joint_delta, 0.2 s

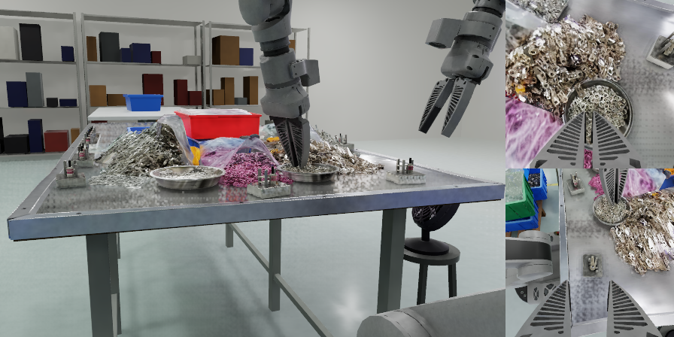R joints 25 -74 -106 -118 39 -42 51, 467 -197 114, 7 37 -93, 98 -18 0, 69. L joints -15 33 103 -81 -56 48 -30, 598 52 38, 16 -31 -94, -94 -35 -5, 11. Camera -236 492 187, 91 -36 -17, -37 -93 0

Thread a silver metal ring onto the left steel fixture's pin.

R500500500500500500500501 L500497502505504498496501
